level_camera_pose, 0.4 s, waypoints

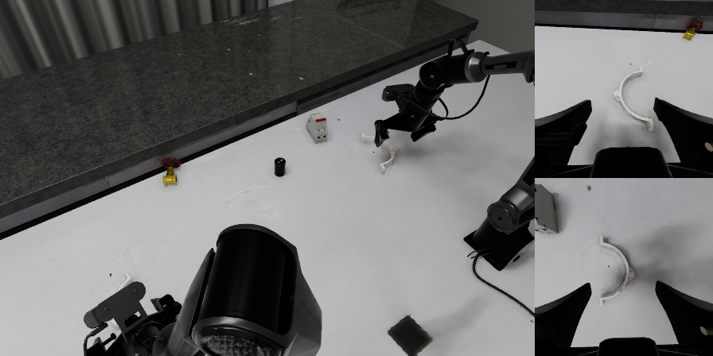R 337 647 787, -11 96 25, 97 4 26, 100. L -240 657 295, -53 63 57, 74 3 67, 100. Camera 711, 0 71 71, 100 0 0
R584662447489596525597504526100 L440664324447563557574503567100

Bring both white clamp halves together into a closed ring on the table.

R587663447495598519597500523100 L437664323446562557573500568100
